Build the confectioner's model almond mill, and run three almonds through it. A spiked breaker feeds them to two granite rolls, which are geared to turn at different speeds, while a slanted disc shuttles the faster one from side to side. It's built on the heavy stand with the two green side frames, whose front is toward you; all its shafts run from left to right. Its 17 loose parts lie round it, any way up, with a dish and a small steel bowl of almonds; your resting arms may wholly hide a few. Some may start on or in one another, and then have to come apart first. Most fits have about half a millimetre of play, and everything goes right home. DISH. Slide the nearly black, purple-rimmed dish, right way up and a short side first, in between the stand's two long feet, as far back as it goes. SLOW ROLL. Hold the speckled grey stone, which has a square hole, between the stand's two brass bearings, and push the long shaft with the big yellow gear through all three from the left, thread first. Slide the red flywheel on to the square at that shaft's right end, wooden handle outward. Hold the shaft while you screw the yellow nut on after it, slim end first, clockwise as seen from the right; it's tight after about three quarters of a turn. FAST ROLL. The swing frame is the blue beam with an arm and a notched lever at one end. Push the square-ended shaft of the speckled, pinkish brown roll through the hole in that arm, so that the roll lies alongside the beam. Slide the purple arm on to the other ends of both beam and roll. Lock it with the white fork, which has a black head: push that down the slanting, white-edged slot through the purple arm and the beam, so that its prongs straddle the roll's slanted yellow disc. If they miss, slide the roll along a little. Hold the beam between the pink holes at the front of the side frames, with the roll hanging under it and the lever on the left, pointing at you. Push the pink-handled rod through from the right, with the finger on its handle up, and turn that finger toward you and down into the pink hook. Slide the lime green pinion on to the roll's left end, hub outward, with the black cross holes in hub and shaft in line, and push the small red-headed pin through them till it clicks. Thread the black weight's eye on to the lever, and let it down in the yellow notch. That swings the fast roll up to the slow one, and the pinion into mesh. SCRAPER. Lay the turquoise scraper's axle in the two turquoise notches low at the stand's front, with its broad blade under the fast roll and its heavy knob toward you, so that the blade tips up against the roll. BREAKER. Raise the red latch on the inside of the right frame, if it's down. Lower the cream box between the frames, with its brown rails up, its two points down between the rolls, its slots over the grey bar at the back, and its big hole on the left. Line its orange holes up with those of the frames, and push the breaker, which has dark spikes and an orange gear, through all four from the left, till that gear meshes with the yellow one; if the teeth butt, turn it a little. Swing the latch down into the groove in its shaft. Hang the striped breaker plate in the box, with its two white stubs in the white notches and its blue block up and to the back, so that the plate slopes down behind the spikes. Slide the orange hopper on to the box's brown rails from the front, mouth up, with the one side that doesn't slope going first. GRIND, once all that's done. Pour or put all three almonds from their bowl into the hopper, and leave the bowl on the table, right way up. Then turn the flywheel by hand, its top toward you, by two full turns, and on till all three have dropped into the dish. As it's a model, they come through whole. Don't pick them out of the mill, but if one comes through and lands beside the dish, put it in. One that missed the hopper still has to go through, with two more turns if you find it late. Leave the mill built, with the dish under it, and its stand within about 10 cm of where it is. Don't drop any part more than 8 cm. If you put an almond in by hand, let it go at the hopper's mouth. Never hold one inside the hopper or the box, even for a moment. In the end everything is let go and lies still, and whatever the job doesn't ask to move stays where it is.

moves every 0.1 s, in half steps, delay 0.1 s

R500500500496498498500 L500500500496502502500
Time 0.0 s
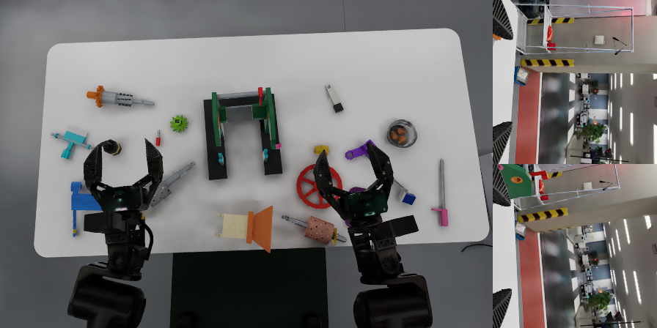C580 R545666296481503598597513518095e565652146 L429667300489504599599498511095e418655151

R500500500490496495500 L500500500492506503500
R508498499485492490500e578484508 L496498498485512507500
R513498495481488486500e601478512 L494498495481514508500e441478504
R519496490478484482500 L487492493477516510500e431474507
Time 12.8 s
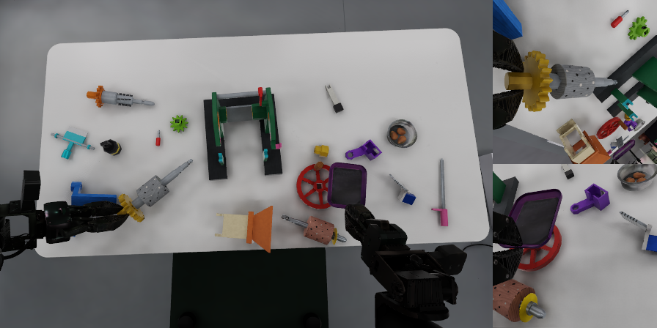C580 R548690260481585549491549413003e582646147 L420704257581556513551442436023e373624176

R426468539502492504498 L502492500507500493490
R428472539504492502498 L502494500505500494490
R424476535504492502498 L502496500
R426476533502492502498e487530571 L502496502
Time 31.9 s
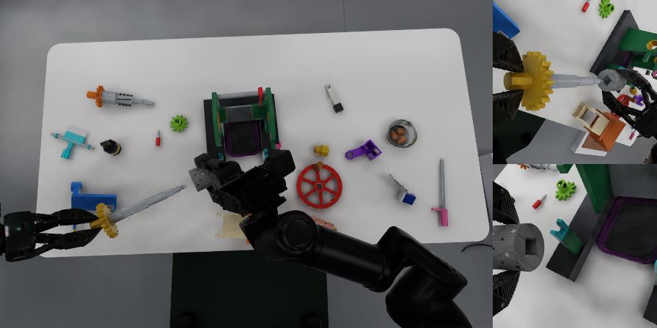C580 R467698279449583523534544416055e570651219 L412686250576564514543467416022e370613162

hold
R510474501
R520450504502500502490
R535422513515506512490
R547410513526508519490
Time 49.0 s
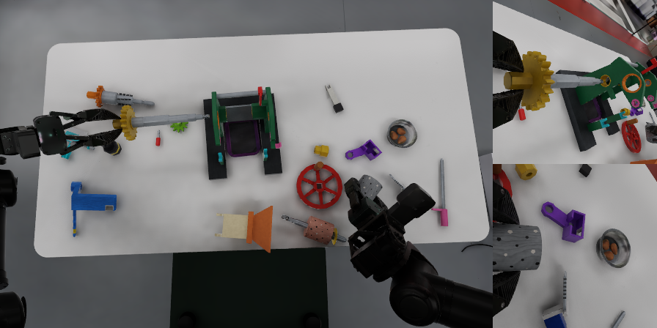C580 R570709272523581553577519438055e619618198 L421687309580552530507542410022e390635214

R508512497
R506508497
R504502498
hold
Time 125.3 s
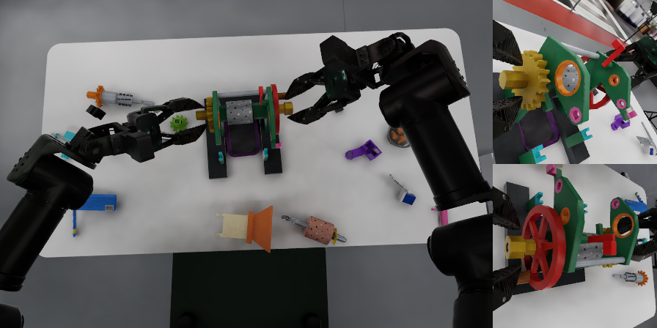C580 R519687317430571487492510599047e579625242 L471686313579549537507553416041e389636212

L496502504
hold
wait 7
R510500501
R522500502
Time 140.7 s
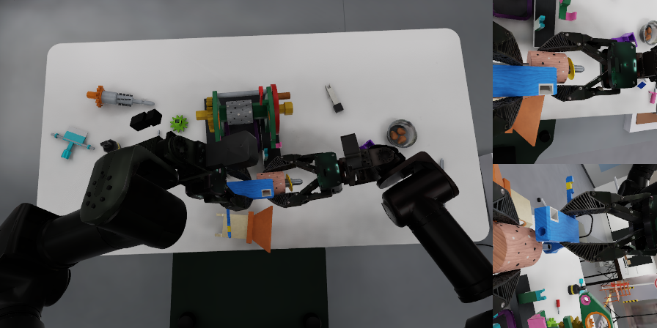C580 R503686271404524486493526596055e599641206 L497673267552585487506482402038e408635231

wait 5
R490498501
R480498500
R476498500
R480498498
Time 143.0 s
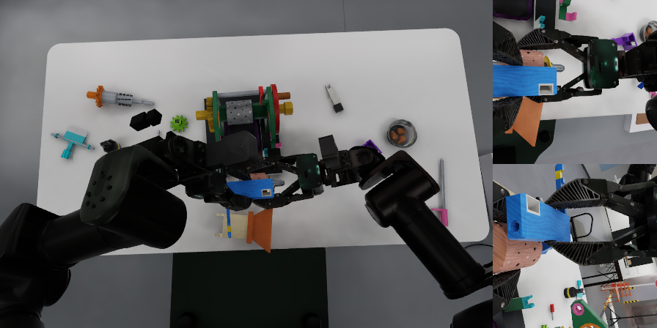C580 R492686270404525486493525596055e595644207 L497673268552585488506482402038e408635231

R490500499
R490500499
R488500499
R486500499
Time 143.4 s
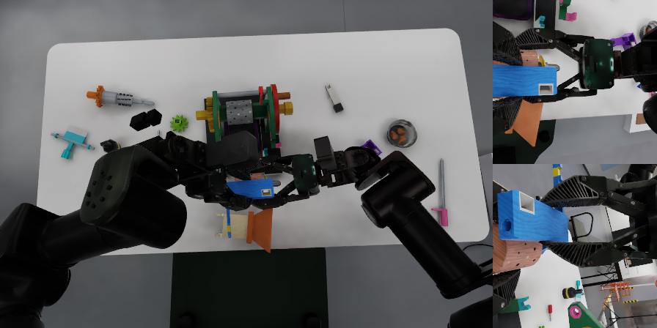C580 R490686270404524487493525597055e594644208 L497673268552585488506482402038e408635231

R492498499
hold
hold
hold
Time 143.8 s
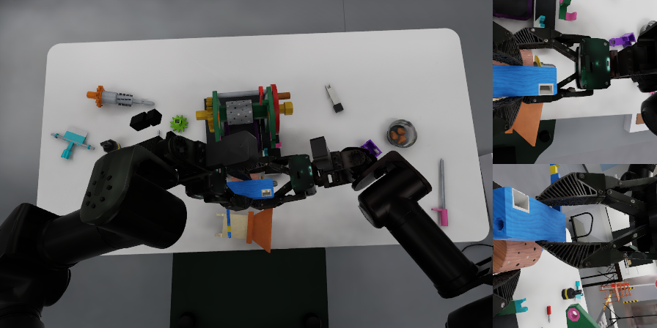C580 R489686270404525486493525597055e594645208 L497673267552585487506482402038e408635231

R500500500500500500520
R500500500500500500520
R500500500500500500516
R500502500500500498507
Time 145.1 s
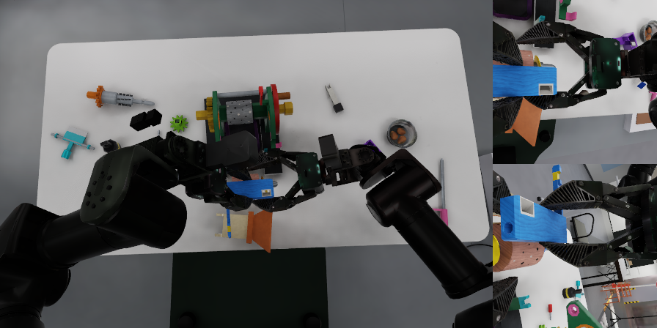C580 R496683271404525486492525597073e597642207 L497673267552585487506482402038e408635231

R571502515498510498500
R557508510498510498500
R553516511498514496500
R559528512499520494500
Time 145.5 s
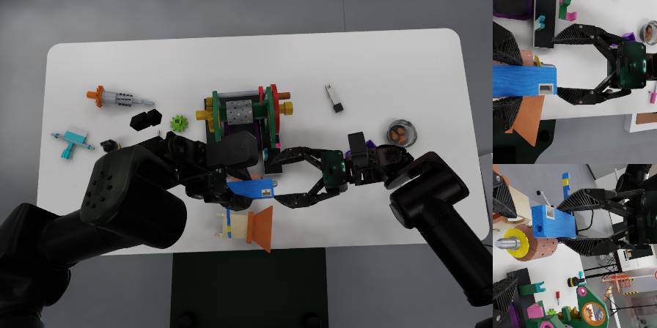C580 R510685274404527496503525597073e604638202 L497673267552585487506482402038e408635231

R567532513499522492500
R542520506498512496500
R540520506499514494470
R553528511499522492470
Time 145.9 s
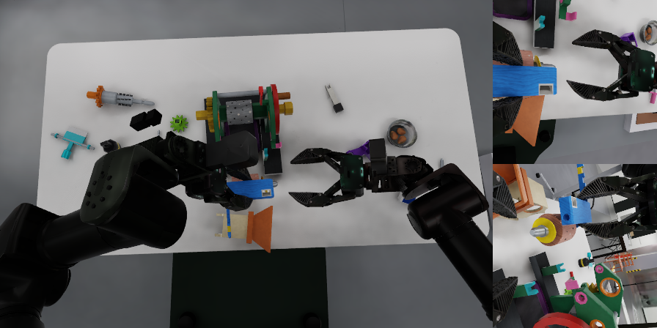C580 R520691277406532508517525595060e608635197 L497673267552585487506482402038e408635231

R560534508497524490476
R558532506499522490491
R564528504499522490500e520484460
R564528504499522490500
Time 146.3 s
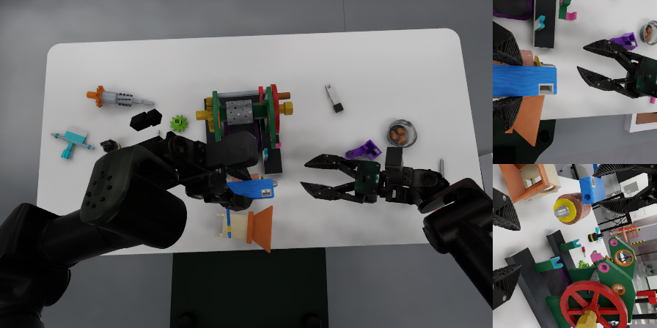C580 R531696279410538522533524591044e612632191 L497673267552585487506482402038e408635231

R566524502499522488500
R568518501499522488500
R570516501501522488500
R542512498501512492500
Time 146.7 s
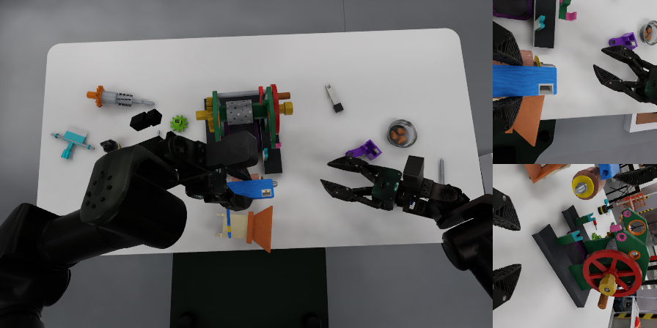C580 R545700281419546537550520585044e616627186 L497673267552585487506482402038e408635231

R545510496499510492500
R562506504501516490500
R574508503501520488500
R546508499501512492500
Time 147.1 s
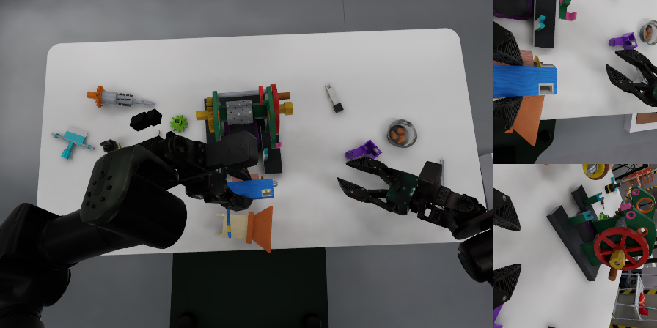C580 R558702282428551546560515578044e620620182 L497673267552585487506482402038e408635231

R547506497501510492500
R562504504503516488500
R574504503501516486500
R544502498499510492500
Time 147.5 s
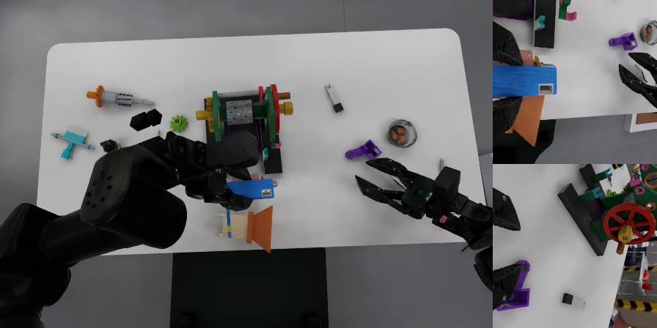C580 R570703283437556554569509572044e622615181 L497673267552585487506482402038e408635231

R540504506501510492500e503492490
R541506510503510492500e501498490
R543506512503510492500
R535506510501508494500
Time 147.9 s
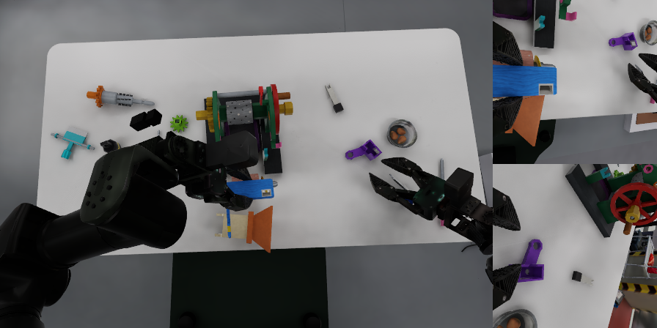C580 R578704285444558559574504567044e623612180 L497673267552585487506482402038e408635231

R527502507500508496500
R517506510500506496500
R509510511
R505508515502504498500
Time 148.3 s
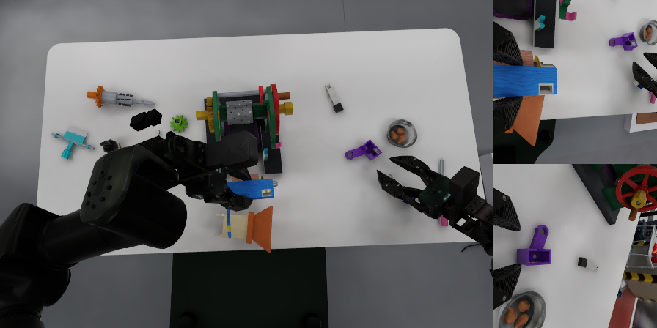C580 R581705287447560560576502565044e623612180 L497673267552585487506482402038e408635231

R505506513
R503506510500502498500
R505508513500502496500
R503504510
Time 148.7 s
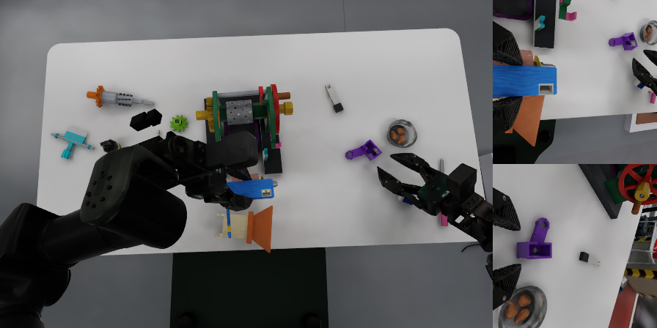C580 R582707289450560562577500563044e622615180 L497673267552585487506482402038e408635231

R501502506
hold
hold
hold
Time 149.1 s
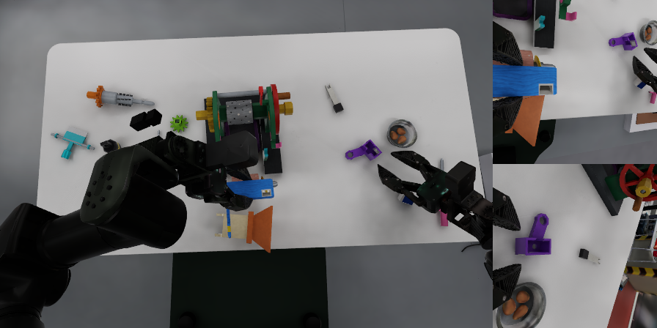C580 R582707290450560562578499563044e621617180 L497673267552585487506482402038e408635231

hold
R489510509
R482520516
R484514517
R488508517
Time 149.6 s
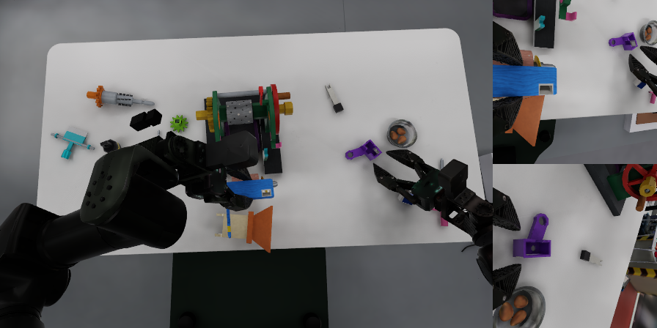C580 R580710292450560562577500563044e620620181 L497673267552585487506482402038e408635231

R490508515
R489510513
R493510511
R493506509
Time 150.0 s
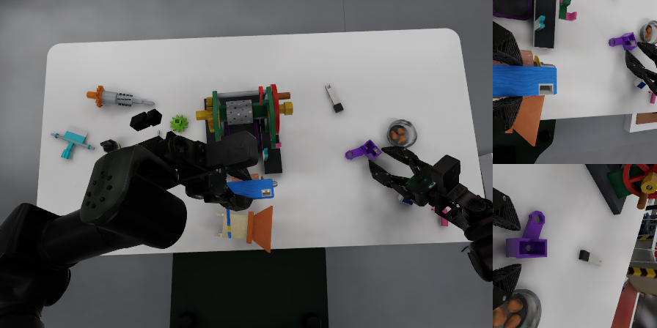C580 R578712294450560562577500563044e618624182 L497673267552585487506482402038e408635231

R493506509
R493508509
R493506507
R497502506500502502469
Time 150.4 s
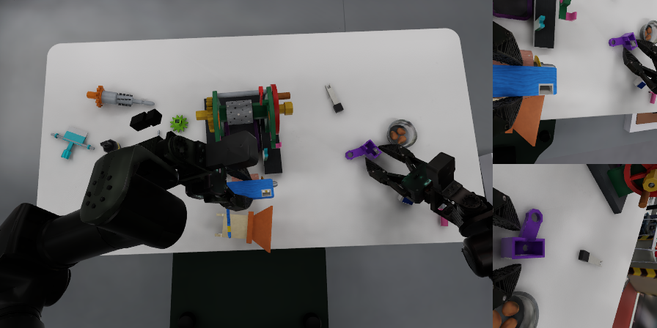C580 R577713296450560562578500563044e617626183 L497673267552585487506482402038e408635231

R500500502500502502469
R500500500500500500477
R500500500500500500488
R500500500500500500488
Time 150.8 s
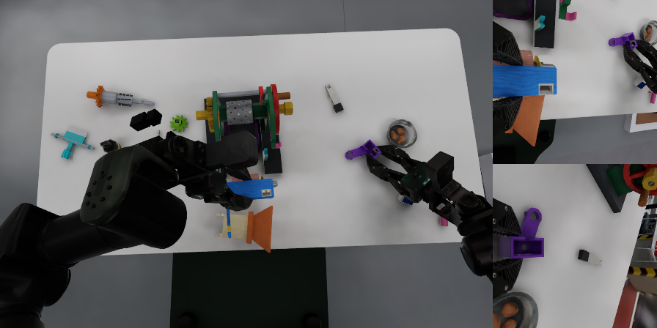C580 R577713296450560562578500563026e618624184 L497673267552585487506482402038e408635231

R500500500500500500488
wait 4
R500480500
R500458500
R502450500495496493490
R500454498489494487490
R500458502486490481490
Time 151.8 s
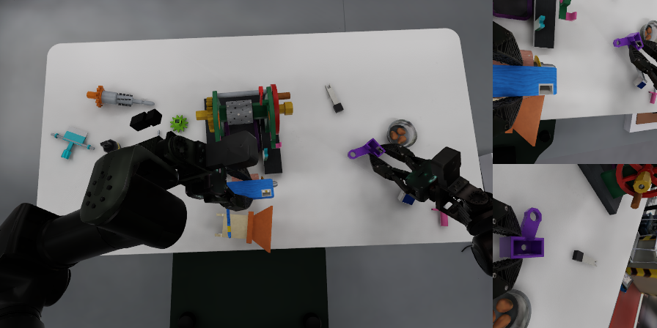C580 R577705295452567557576500564026e621618186 L497673267552585487506482402038e408635231

R498464502482486476490
R498468504480484474490
R498472504480484474490
R495474508482486476490
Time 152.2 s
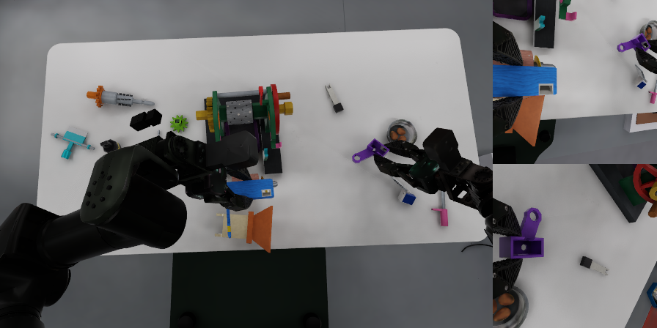C580 R578702294461582541570497572026e622613193 L497673267552585487506482402038e408635231

R491478507482486476490
R489482505482484476490
R489484505480484476490
R492488503480486476490
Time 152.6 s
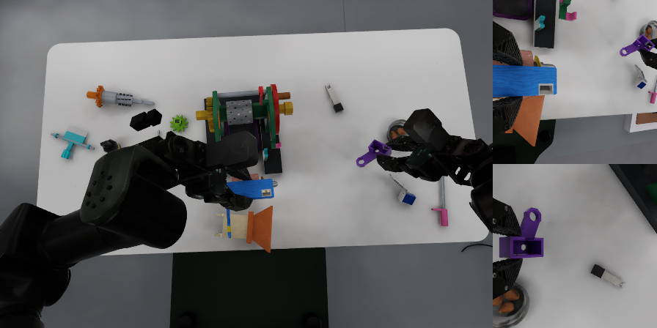C580 R579699293474594524561497579026e618615204 L497673267552585487506482402038e408635231

R490488503480486476490
R494492501480486474490
R496494502480484474490
R496496498478484476490
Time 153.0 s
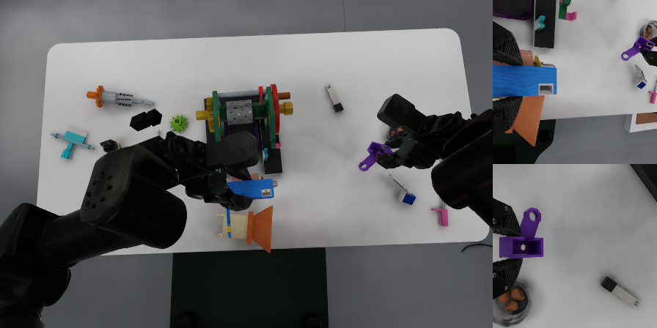C580 R578698292492600504552500586026e611614220 L497673267552585487506482402038e408635231

R500498498478486474490
R502498498479486472490
R502500498479484472490
R504502498479484472490
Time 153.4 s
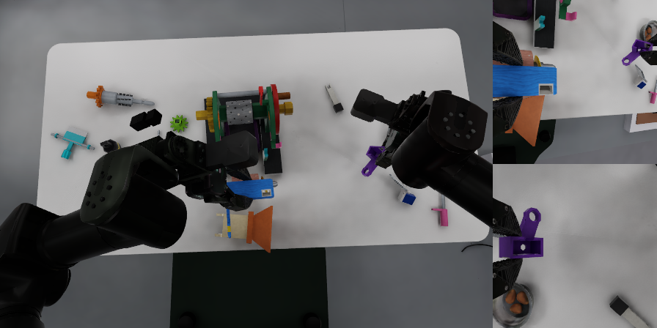C580 R578698290509599490544505590026e603611232 L497673267552585487506482402038e408635231

R504502498479486472490
R506504501479486472490
R506506501479486472490
R508512499479486472490
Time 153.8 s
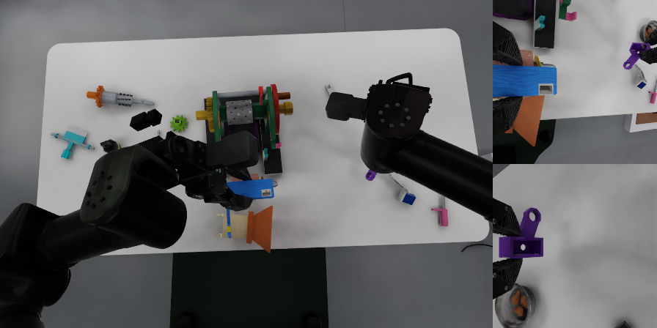C580 R578699289529593476537512592026e591608243 L497673267552585487506482402038e408635231

R508514501478486474490
R506514501484488478490
R506514503490492483490
R504514500489494487490e450496519
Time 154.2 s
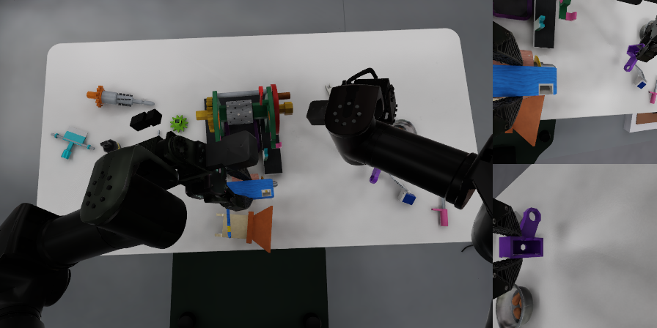C580 R579702289545584468531519593026e579608250 L497673267552585487506482402038e408635231

R504514500491494489490e454494518
R507508507495494487490
R506506503497496494490
R502506498
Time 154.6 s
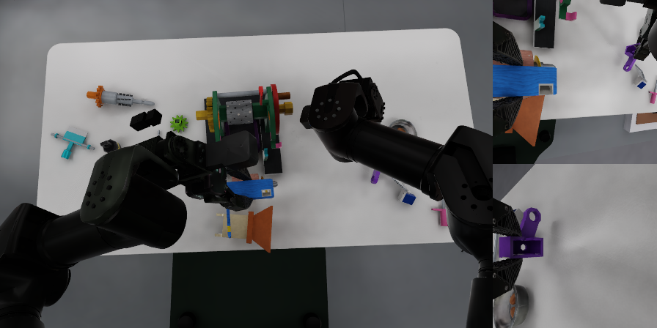C580 R579704289551579466529522593026e572609252 L497673267552585487506482402038e408635231

hold
hold
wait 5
R498508500
R498514500
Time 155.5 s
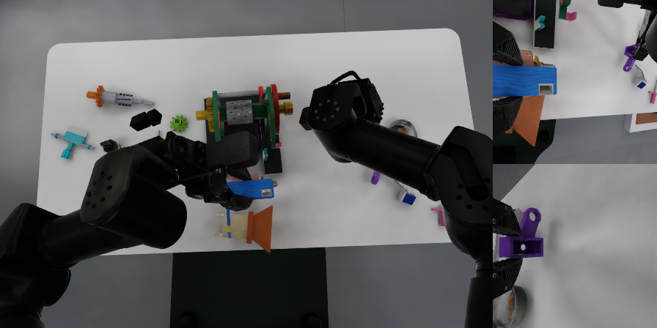C580 R580706289552579466529522593026e571610252 L497673267552585487506482402038e408635231

R498516500
R498512502
R498510500
R498510500e487498505
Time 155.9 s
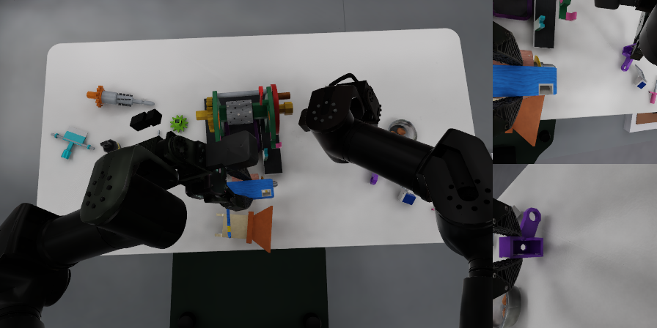C580 R579708289551579465529522593026e569611252 L497673267552585487506482402038e408635231

R498506500500502500514e487496505
R500498504502500498513
R500500502502500500511
R500500502500500500505
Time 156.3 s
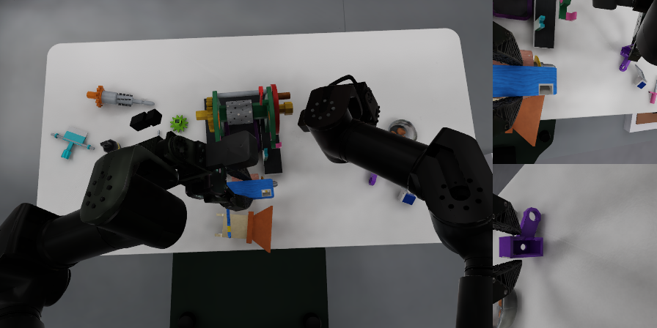C580 R579709289551579466529521593036e568611252 L497673267552585487506482402038e408635231

hold
hold
hold
hold
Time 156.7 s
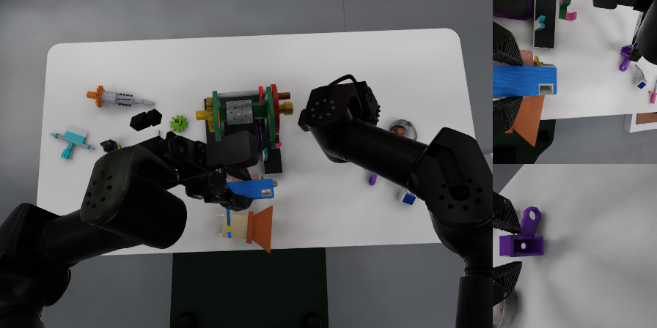C580 R579709289551579466529522593038e570611252 L497673267552585487506482402038e408635231

R498500500501502506500
R498500500503502510500
R502498500506506519500
R500496502509508527500
R500496504511508533500
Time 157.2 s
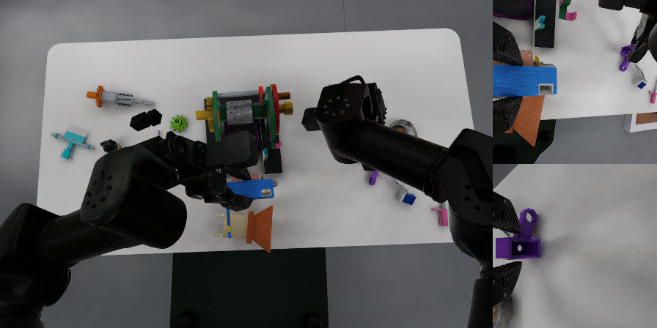C580 R579710289540585467530522593038e578609249 L497673267552585487506482402038e408635231

R498496504513508535500
R498498504513510535500
R498500500510510537500
R498498500510510537500
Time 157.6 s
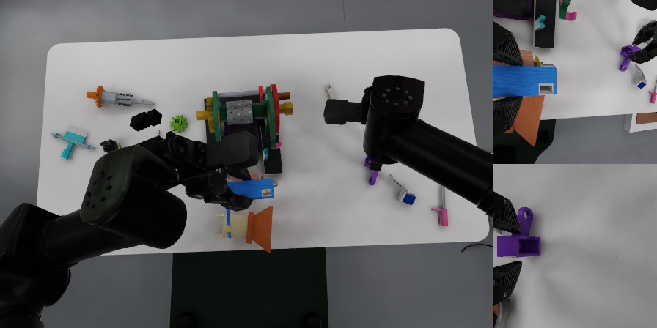C580 R578710289515595473529522593038e593607242 L497673267552585487506482402038e408635231

R500498500513510535500
R500498500513510535500
R502498500510510537500
R504498500511510535500
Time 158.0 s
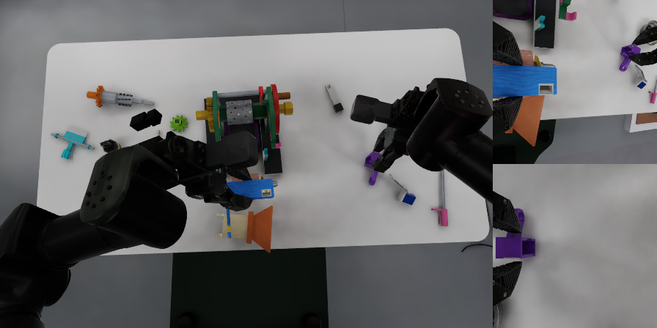C580 R577709289487597481529522593038e605607232 L497673267552585487506482402038e408635231

R506500501511510533500
R506500501511510535500
R510500501511510535500
R512502499509510529500
